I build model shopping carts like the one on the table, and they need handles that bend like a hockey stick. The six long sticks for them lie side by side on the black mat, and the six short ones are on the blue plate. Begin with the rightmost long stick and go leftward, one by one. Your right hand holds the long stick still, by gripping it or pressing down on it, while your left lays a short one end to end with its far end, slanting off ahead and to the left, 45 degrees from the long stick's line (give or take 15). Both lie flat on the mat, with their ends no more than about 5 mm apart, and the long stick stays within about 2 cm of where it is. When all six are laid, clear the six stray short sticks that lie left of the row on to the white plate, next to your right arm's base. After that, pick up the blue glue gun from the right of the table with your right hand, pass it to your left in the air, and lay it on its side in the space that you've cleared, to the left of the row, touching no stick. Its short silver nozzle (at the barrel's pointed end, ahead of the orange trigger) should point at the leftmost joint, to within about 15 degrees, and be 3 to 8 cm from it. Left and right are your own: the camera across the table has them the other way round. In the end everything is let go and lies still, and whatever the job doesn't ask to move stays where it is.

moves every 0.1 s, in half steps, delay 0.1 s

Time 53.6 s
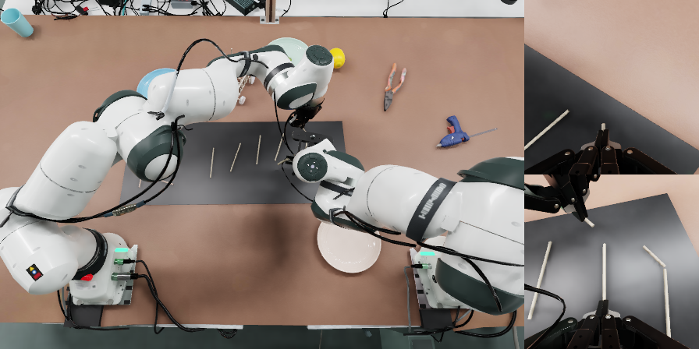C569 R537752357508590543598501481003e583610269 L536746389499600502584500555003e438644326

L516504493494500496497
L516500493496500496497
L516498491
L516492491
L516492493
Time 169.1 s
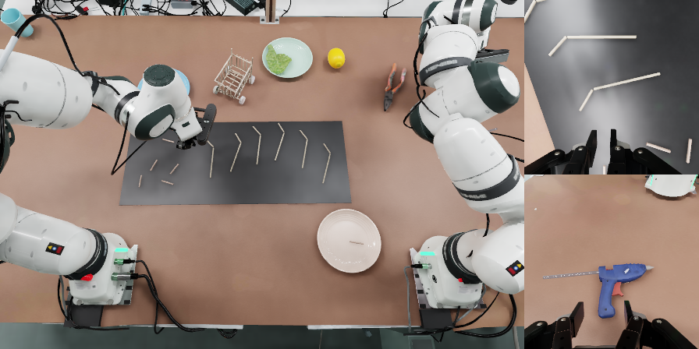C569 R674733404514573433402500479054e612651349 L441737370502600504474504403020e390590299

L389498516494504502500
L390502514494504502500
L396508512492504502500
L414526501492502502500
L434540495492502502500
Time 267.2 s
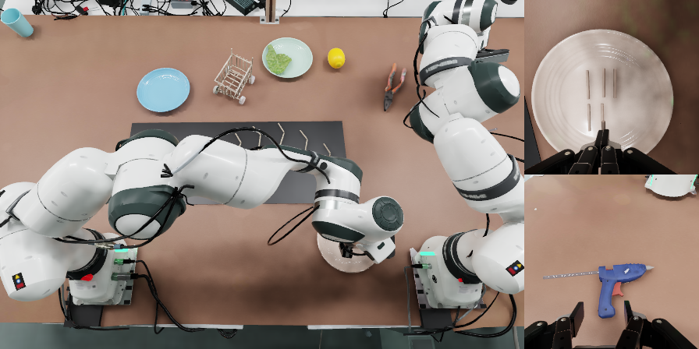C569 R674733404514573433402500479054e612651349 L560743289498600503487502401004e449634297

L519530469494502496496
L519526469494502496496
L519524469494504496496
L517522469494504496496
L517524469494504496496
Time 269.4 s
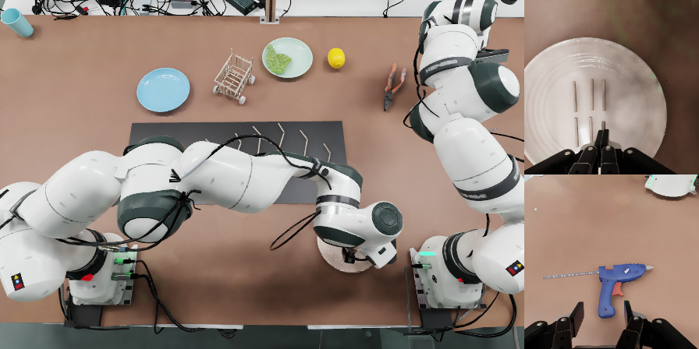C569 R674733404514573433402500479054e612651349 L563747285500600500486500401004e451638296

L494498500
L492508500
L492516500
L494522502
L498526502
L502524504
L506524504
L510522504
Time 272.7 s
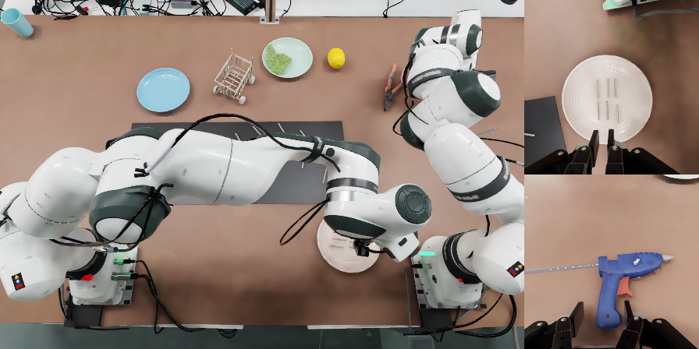C569 R678751398517571432402502478054e609660349 L564717288501600503486503401015e446627294

R488508500504502508500 L439410534494496504500
R492506500504502506500 L430422545494488504500
R496504498 L420434549494482506500
R498502496 L412448554494478506508
R498500496 L406458556496474506508
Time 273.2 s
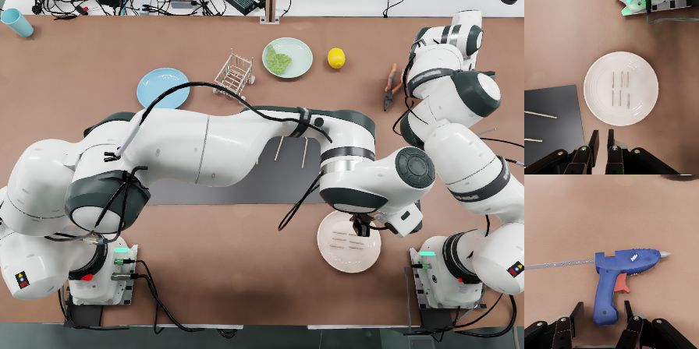C569 R677752399515573433402501479054e609660349 L560702298501600502491502400016e440619297

R496498498 L402470558496472504511
R496496500 L402478558498468504500
R494496500 L404486560498468502507
R494496500 L406492560498466502500
R494496500 L406496562498466502507
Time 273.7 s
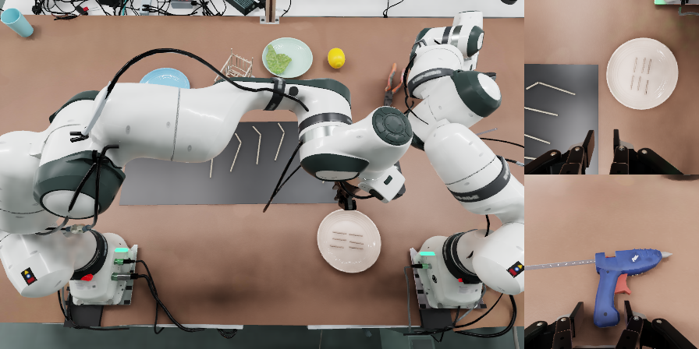C569 R677753398515573433402500479054e609660349 L549697312500600501506501400029e431611301

R494496500 L406498564498466500500
R496498498 L408498564498466500507
L408498564500466500500
L408496564500464500507
L410496562500464500500
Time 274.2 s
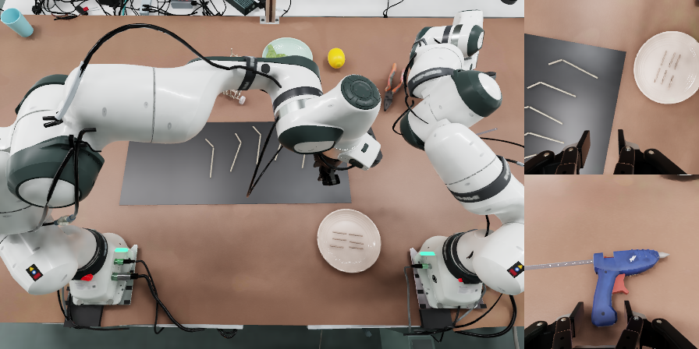C569 R676752398514573433402500479054e608659349 L538698327499600500522501402038e423606304

L410496560498464500507
L410496560498464500500
L412496560498464498507
L412498562500464498500
L412498560500464498507
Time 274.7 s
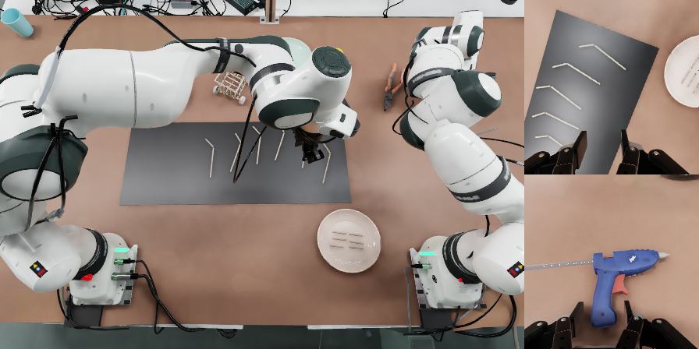C569 R676752398514573433402500479054e608659349 L527697342499600500539501408046e417602305

L412498560498464500500
L414496557498464500507
L416496557498464498500
L418496557498464498507
L418496555498464498500
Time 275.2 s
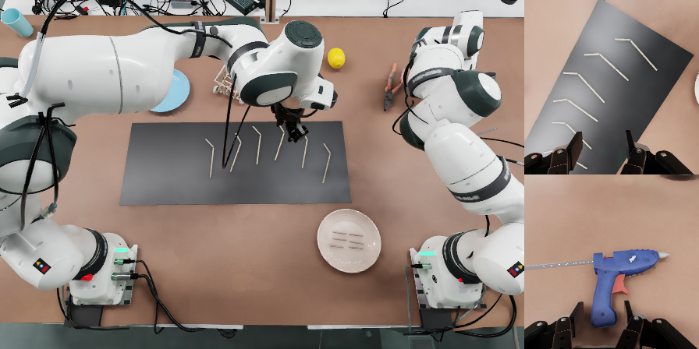C569 R676752398514573433402500479054e608659349 L516697357499600501554501416055e412600307

L435496533498472498500
L439498526498474498500
L445498520498476498500
L447498520498476498500
L452496512498478498500
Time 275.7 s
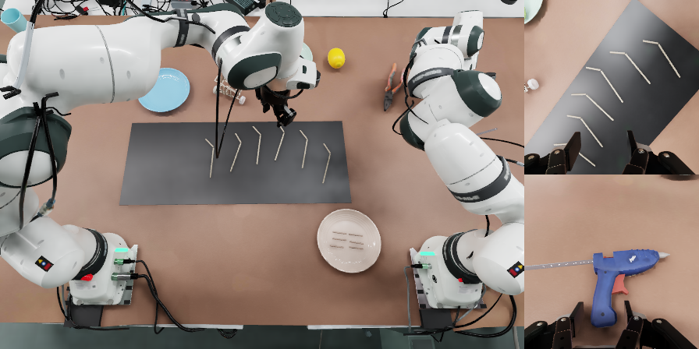C569 R676752398514573433402500479054e608659349 L508697368499600501564501423059e409599308

L456496508498480498507
L460496502498482498507
L462496500498482496507
L462496500498482496500
L462496498498484496500
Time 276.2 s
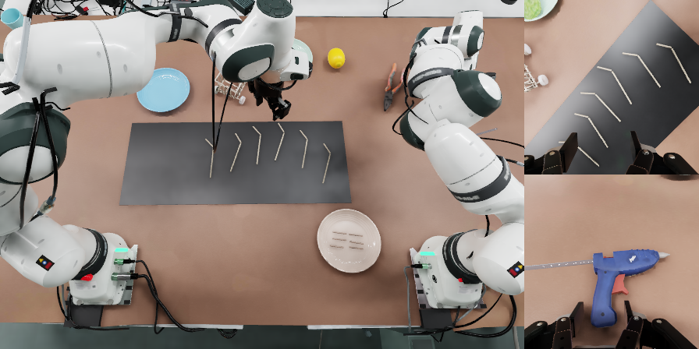C569 R676752398514573433402500479054e608659349 L504698373499600501568501427066e408599309

L462496498498484498500
L464496495498484498500
L466496493498484498500
L470496489498486498500
L471494485498488498500
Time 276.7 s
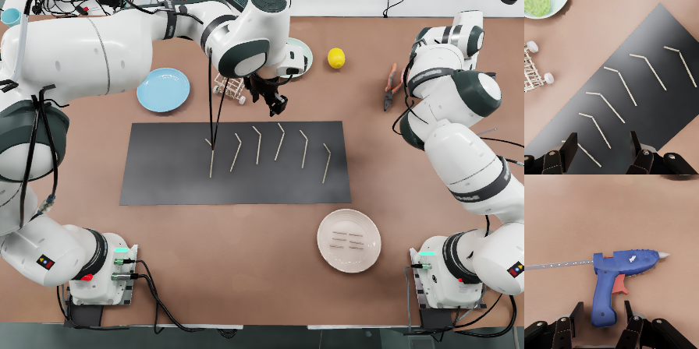C569 R676752398514573433402500479054e608659349 L502698376499600501571501430066e408599310

L475494483498490498500
L475494481498490498500
L475494481498490498500
L475496481498490498500
L475498483498492498500
L479502485
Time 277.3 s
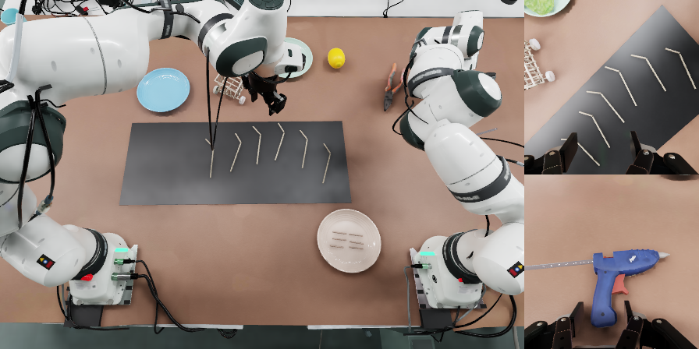C569 R676752398514573433402500479054e608659349 L501696376500600500574500432066e406598308

L484506489
L494508492
L500508496
L506506500
L506502502
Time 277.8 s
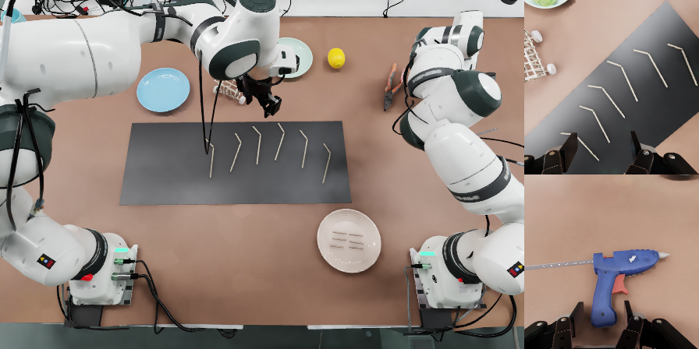C569 R676752398514573433402500479054e608659349 L498697374500600500575500433066e405596306

L508500502
L508500502
L508500502
L508500502
L508500502
L508500502
L506500504
L506502504
L504504502
L504504502
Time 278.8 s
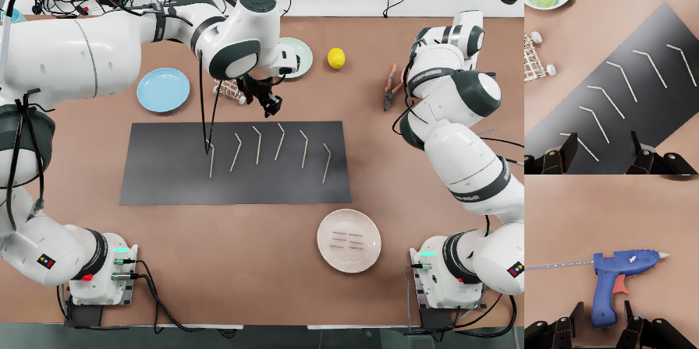C569 R676752398514573433402500479054e608659349 L498696374500600500575500433066e405596306

L502504502
hold
hold
hold
L496498498
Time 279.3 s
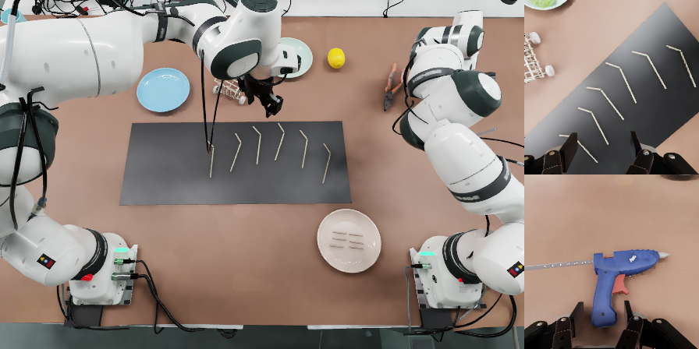C569 R676752398514573433402500479054e608659349 L499697375500600500575499433066e405597307

L496498498
L496498498
L496498498
R500500500500500500460 L496498498
R500500500498500500460 L496498498
R500500500498500500460
R500500500500500500465
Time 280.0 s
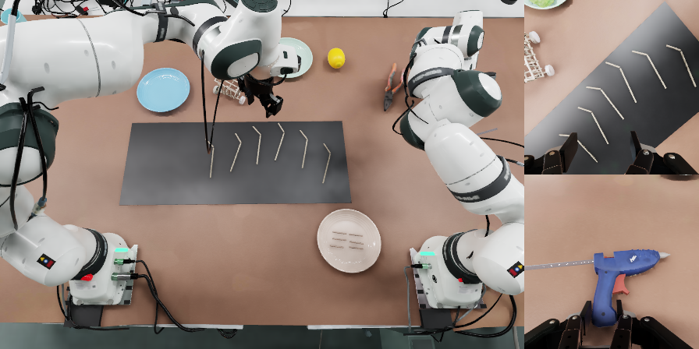C569 R676752398514573433402500479034e609659349 L499697374500600499575500433066e405597307

R500500500500500502468
R498500498500500502468
R498500498500500502468
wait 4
R498452498
R498406498
R492360494
R482332491
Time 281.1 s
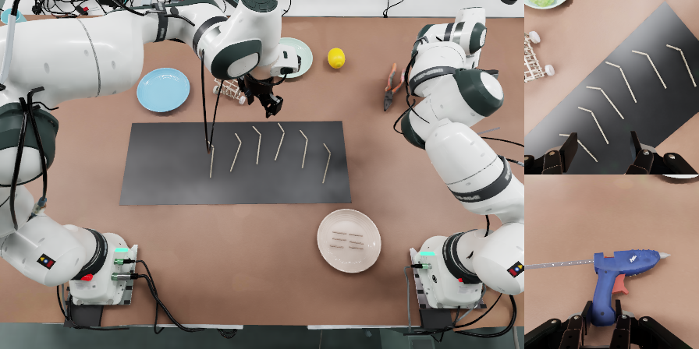C569 R677747399514573433402500480032e608657349 L499697374500600499575500433066e405597307

R457344480500490502490
R441368466500480502490
R428408453498464500490
R424436443496454498490
R426460439498446496490
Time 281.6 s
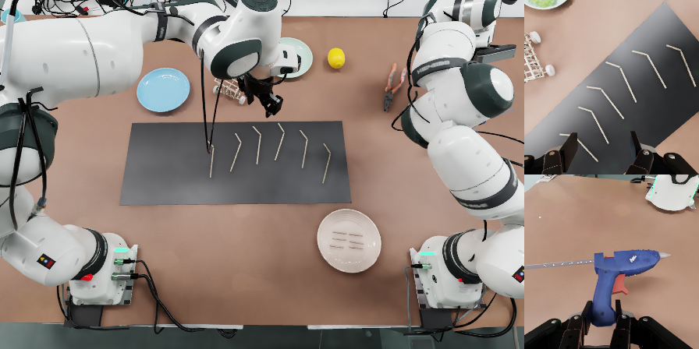C569 R669722398519574435404499471032e601645342 L499697374500600500575500433066e405597307

R432474441500442496490
R438480440500440498490
R440482440502440498490
R442482442502440500490
R442480442502440500490
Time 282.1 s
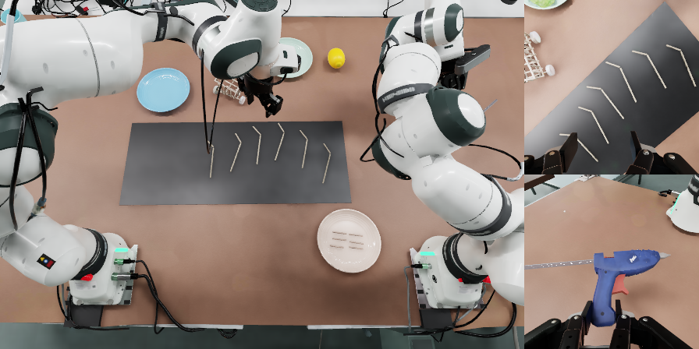C569 R653718391541573445420499440032e580641322 L499697374500600500575500433066e405597307

R442478444502440500490
R442478446502440500490
R442478448502440500490
R442478448502440500490
R444478450502440500490
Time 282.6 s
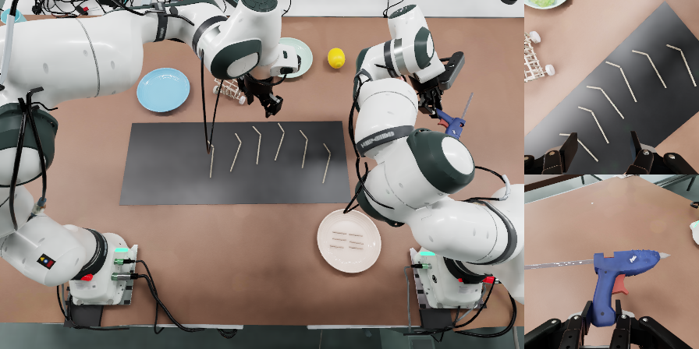C569 R638717383557573463446499416032e569637296 L499697374500600499574500433066e405597307

R444478452502440500490
R444478454502440500490
R444478456502440500490
R442476458502440500490
R442476460502440500490
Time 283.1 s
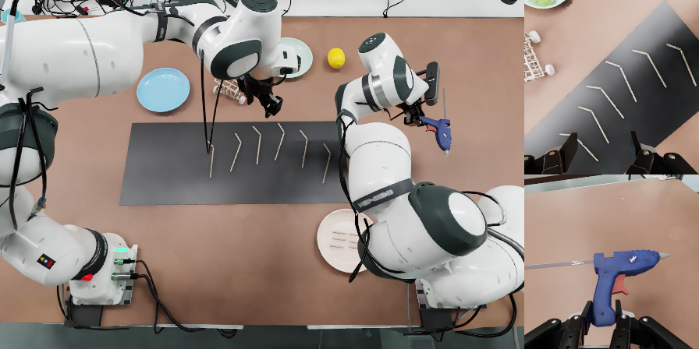C569 R624715376566573485479499402032e567634270 L499697374500600499574500433066e405597307

R440478462502440500490
R441480464502440500490
R441482466502440500490
R439482470502438500490
R439482472502438500490
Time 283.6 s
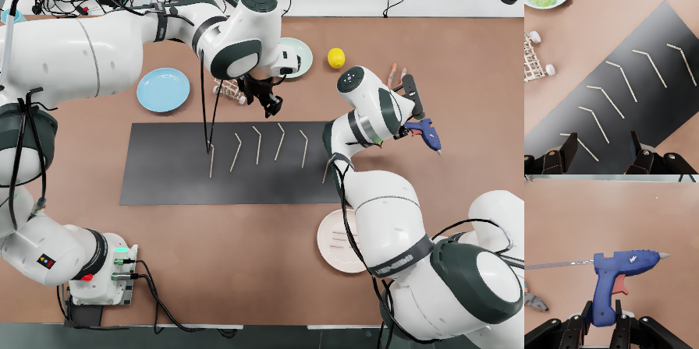C569 R607713369567573512518500402032e574633245 L499697374500600500574500433066e405597307

R437482474502440500490
R435484477502440500490
R433484479502440500490
R431486483502440500490
R429488483502440500490
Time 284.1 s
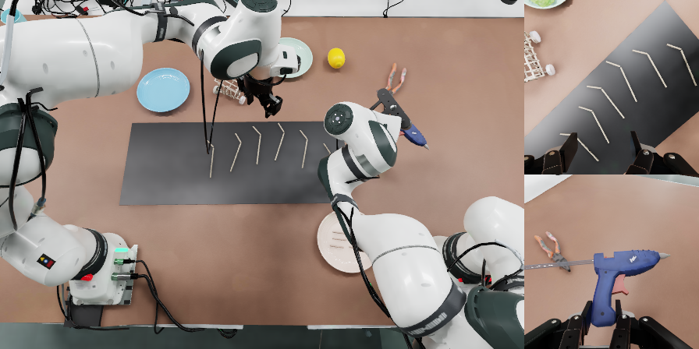C569 R593713364560573533549500413032e583631230 L499697374500600500574500433066e405597307

R429490485500440500490
R427490487500440502490
R426492489500440502490
R426494489500440502490
R424498489500440502490
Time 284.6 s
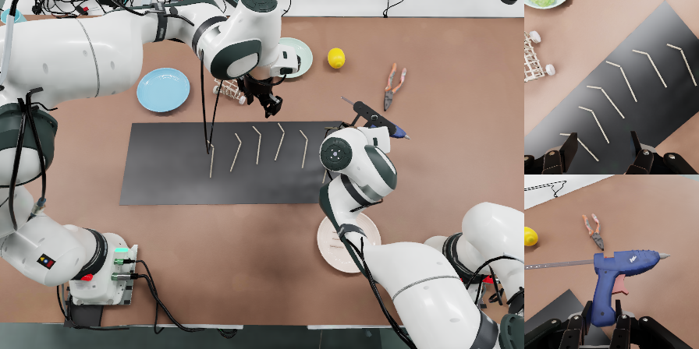C569 R578712361544573552577500436032e592628222 L499697374500600500574500433066e405597307

R422500489500440502490
R422502489500440502490
R420504489500440502490
R420504489500440502490
R420504489500440502490
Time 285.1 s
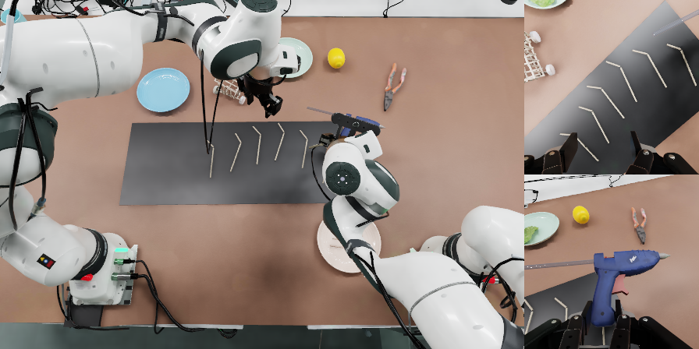C569 R561713359523573564594500467032e598622221 L499697374500600500574500433066e405597307

R420504489500440502490
R418504489500440502490
R418504489500440502490
R418506491498442502490
R418506493498442502490
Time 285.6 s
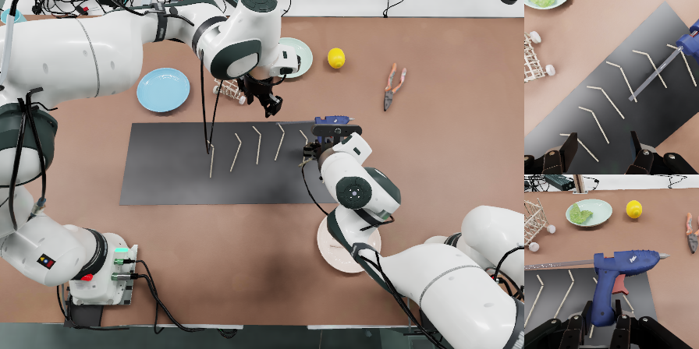C569 R545715357498573569600500503032e600614228 L499697374500600500574500433066e405597307

R416506493498442502490
R412504493498440502490
R410504492498440502490
R410500492498444504490
R414494493498450504490
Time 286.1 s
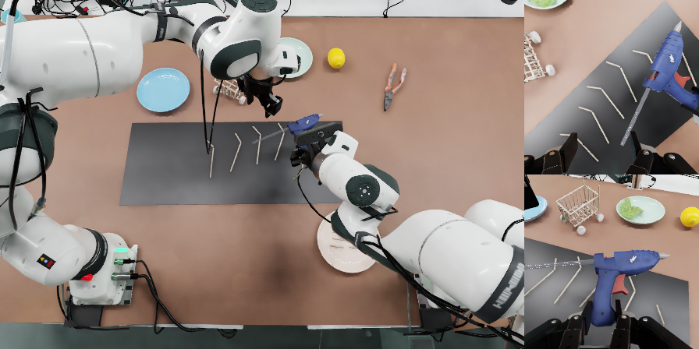C569 R530717355475573563593498538032e599604245 L499697374500600500574500433066e405597307

R424490495498458506490
R446486498500470504490
R454486498500474504490
R460488496502476504490
R462490496502478504490
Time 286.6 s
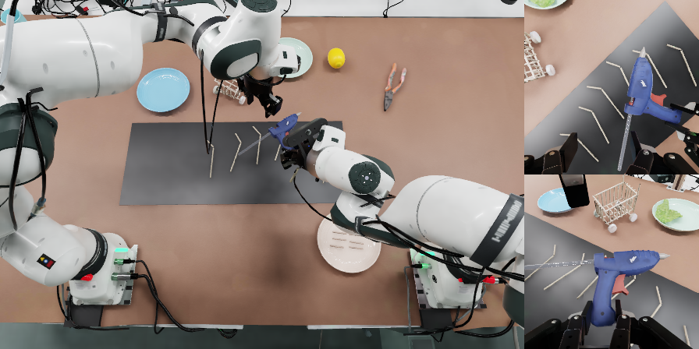C569 R520718354462574555583500556032e598599260 L499697374500600500574500433066e405597307

R466490497502480504490
R468490499504480502490
R468488497504480504490
R470488497502482504490
R474488497502484504490
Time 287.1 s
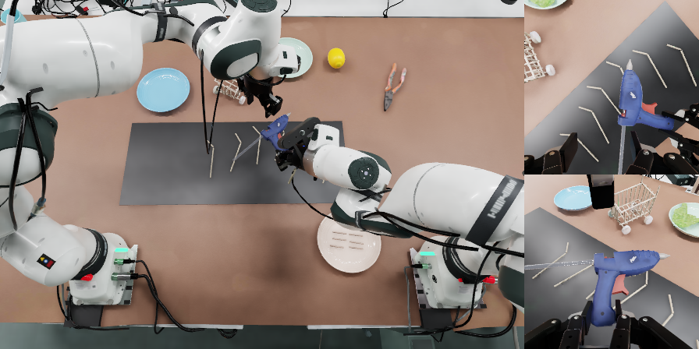C569 R515719354457574551577501564032e598598266 L499697374500600500574500433066e405597307

R480488499502488502490
R484486499502490502490
R488488498502492502490
R490490496502492502490
R492490498502494502490
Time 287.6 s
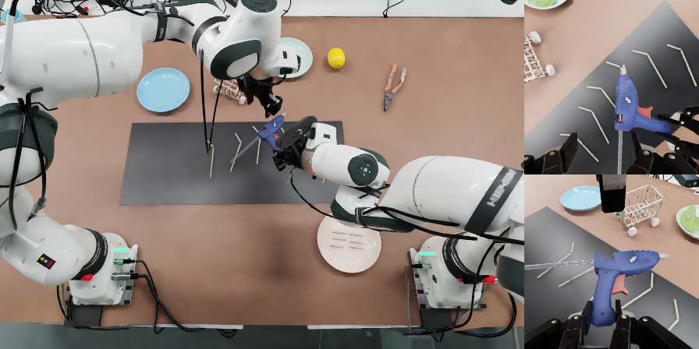C569 R514719354455574550575501566032e598598269 L499697374500600500574500433066e405597307

R492490498502494502490
R492490498502496504490
R494492498
R498496500
hold
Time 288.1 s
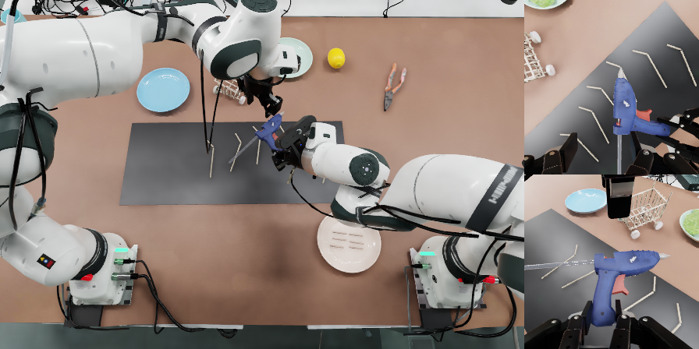C569 R512717353453573549573501568032e598598269 L499697374500600500574500433066e405597307

hold
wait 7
L520518499
L538536498500502500500
L552558498
L562574498500502500500
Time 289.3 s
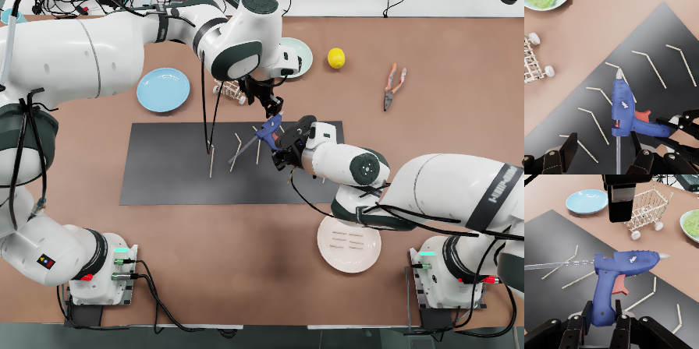C569 R512717354453573549573501568032e598598270 L500698374500600500573500432066e406597307

L554568502
L546564506
L538556510
L533550513
L529542513
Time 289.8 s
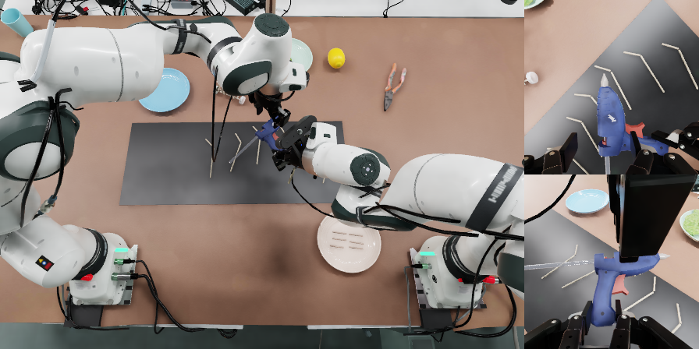C569 R513717353453573549573501568032e598598270 L505709372500600501572500430066e410601311

L526538511
L524534511
L522532511
L520530511
L520530509
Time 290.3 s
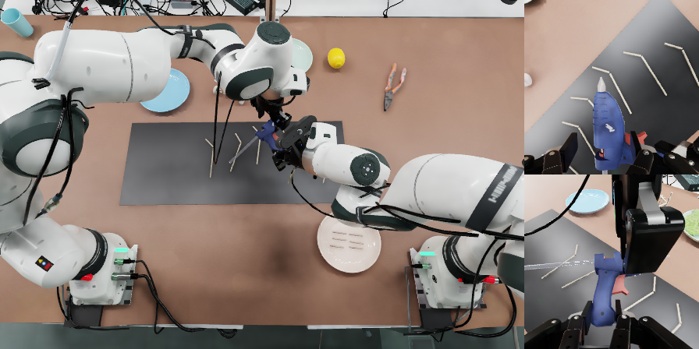C569 R513717353453573549573501568032e598598270 L506714373500600500572500430066e412603313

L518532509
L518526507
L518522507
L518516507
L516514507
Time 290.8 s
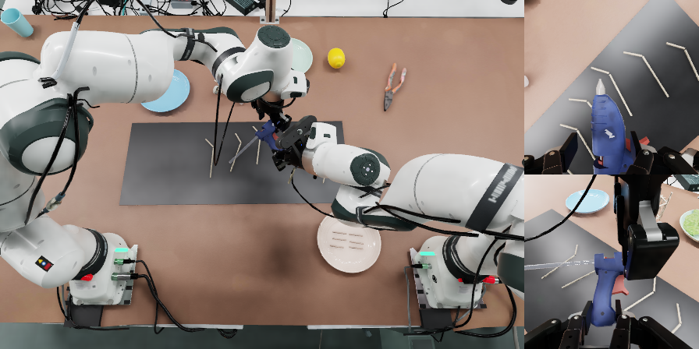C569 R513717353453573549573501568032e598598270 L507716373500600500572500430066e412604314

L516512507
L516512507
L516512507
L514510505
L510506506
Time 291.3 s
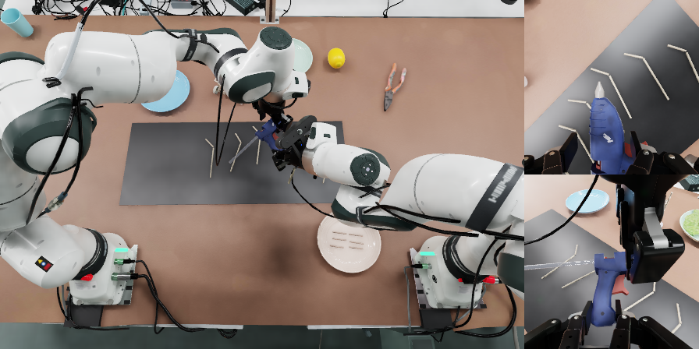C569 R513717353453573549573501568032e598598270 L508718373500600501573500432066e413605315

L504502504
hold
L496494498
L494494496
L494496494
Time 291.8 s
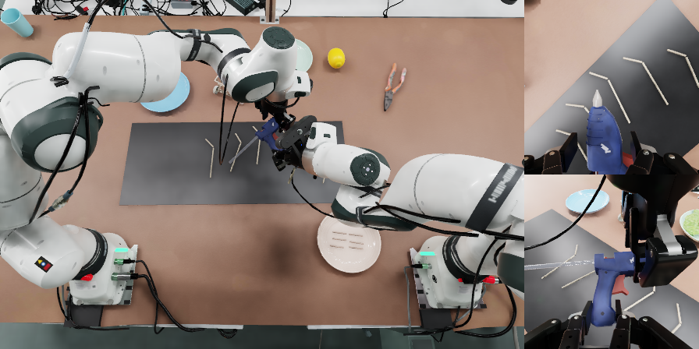C569 R513717353453573549573501568032e598598270 L509719374501600500573500432066e415606316

L494496494
L494496494
L494496496
L494494496
L496494498
L496494498
L496494498500502500460
L496496498500502500460
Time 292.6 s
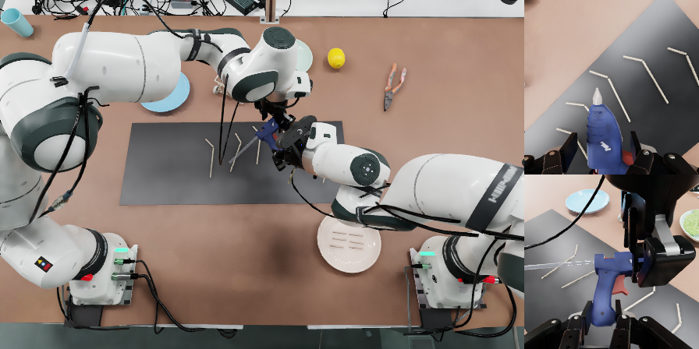C569 R513717353453573549573501568032e598598270 L509718374500600500573500432065e415606316

L496498498500502500460
L498500498500502500460
L496502500500502500460
L496502500500502500460
L496502500500502500460
